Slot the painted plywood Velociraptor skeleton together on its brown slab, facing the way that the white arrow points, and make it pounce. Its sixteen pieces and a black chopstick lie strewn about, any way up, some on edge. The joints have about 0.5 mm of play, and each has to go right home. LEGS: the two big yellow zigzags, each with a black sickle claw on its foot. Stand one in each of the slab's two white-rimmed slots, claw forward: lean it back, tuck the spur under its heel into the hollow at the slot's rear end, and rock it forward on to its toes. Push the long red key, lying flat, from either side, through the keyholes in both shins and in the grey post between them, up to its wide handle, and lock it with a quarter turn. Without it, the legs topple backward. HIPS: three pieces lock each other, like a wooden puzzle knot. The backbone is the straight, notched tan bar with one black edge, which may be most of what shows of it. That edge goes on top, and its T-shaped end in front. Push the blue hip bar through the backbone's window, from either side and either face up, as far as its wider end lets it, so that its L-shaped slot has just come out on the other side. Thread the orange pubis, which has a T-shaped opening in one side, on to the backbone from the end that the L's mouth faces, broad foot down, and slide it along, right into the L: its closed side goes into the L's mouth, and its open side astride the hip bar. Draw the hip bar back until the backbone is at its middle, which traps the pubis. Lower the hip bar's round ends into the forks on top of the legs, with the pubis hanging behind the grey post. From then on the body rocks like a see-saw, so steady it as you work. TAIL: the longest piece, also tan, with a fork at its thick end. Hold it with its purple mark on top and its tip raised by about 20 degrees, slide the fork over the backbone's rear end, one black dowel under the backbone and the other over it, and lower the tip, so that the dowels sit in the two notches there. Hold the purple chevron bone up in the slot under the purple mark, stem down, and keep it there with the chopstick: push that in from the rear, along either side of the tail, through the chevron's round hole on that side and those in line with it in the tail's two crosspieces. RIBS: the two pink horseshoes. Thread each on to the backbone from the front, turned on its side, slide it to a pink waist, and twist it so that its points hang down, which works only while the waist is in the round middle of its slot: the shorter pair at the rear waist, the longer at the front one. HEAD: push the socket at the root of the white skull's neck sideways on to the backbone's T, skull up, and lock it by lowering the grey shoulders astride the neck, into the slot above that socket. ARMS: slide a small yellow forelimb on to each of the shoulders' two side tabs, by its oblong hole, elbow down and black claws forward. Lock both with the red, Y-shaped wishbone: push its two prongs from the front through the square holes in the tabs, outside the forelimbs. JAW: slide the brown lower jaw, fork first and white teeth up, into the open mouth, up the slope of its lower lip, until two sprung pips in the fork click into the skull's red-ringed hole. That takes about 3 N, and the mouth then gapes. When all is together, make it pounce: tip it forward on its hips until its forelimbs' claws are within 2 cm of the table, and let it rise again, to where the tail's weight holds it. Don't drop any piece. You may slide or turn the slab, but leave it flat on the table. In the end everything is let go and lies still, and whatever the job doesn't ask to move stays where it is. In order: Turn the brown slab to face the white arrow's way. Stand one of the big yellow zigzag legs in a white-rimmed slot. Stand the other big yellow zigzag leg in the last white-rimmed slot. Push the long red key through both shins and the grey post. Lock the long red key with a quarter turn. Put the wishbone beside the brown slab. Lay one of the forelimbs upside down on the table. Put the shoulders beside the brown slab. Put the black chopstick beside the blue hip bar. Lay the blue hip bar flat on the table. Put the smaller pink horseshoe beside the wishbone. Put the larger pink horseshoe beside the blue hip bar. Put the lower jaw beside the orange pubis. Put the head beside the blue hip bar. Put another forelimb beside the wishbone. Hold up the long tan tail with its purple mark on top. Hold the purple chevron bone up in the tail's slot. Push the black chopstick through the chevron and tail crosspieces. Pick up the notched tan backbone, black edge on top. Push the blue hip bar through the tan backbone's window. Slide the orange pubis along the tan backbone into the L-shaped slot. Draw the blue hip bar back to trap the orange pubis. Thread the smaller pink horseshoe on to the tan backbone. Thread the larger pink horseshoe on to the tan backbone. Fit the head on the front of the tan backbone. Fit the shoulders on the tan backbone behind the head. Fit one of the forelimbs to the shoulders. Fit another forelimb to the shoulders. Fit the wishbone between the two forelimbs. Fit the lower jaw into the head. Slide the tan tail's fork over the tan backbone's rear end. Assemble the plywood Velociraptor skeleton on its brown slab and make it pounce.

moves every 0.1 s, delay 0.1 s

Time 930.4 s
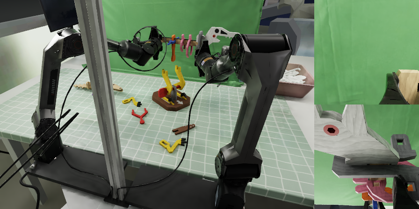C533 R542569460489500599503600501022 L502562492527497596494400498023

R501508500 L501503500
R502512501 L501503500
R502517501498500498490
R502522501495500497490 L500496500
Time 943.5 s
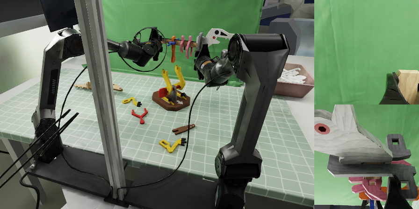C533 R542572459489500599502600500033 L503563492527498596495400499023

R503497489500500501500
R503496491
R504496492
R504498491
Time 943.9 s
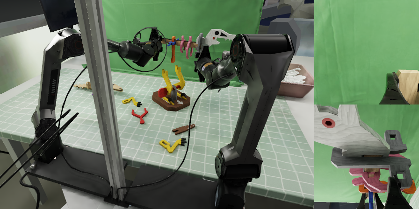C533 R542572456489500599502600500033 L503563492527498596496400499023

R504498491
R504497491
R504496492
R504496494
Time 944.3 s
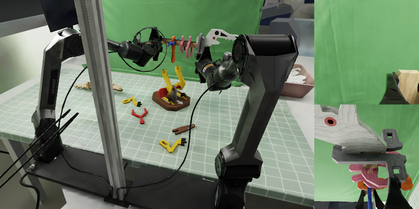C533 R542573453489501599502600499033 L503563492527498596496400499023

R503496497
R503496499
R503496499
R503496499
R503496499
R502496500
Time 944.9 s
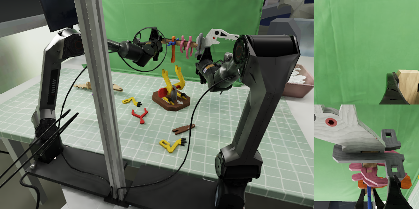C533 R542573452489501599502600499033 L503563492527498596496400499023

R502497500
R501498500
hold
hold
